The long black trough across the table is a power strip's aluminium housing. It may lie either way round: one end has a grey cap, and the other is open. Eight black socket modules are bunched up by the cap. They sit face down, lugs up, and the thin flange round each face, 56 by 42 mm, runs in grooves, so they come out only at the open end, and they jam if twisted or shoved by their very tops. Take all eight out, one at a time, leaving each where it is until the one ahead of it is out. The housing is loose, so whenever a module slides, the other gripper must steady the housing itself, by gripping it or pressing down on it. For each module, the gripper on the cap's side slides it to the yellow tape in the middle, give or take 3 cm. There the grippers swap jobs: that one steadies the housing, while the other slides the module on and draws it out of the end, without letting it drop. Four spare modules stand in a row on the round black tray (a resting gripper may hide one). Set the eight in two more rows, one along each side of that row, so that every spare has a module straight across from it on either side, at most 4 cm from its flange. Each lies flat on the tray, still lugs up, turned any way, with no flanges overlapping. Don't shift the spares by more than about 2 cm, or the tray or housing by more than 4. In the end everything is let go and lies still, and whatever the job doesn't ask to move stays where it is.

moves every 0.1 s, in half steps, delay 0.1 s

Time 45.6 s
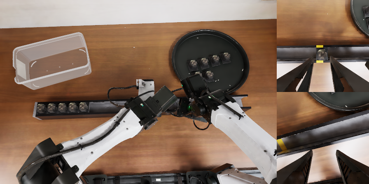C568 R547677301503598520597502477061 L502672307499587549600500503038

R459450534517494501500 L380484482484480497500
R420470530520488498500 L349490476480476496500
R393476536527486496500 L347490472478476492500
R370474541534484494500 L352494469477480494500
R368470544538486492500 L359496469477482494500
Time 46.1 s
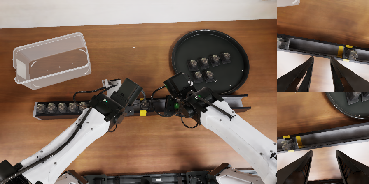C568 R530672303498596528599505489061 L473671303491593536597500523038

R371470546539488493500 L404520478481492495500
R374468546539490493500 L443540487485500496500
R405468543534494494500 L479554491490506497500
R433468540529498496500 L495558493493506499500
R477486531522502495500 L502548491493506502500
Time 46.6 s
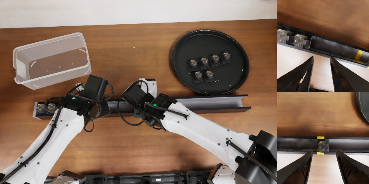C568 R505673306495591541600503505061 L456676301491596526594500533038

R501504521516504493500 L501536493496504502500
R510516516511504493500 L499522494496502502500
R515532513509504492500 L499516492
R515532510506504492500 L499516489493502502500
R515526510506504492500 L497520485493502502500
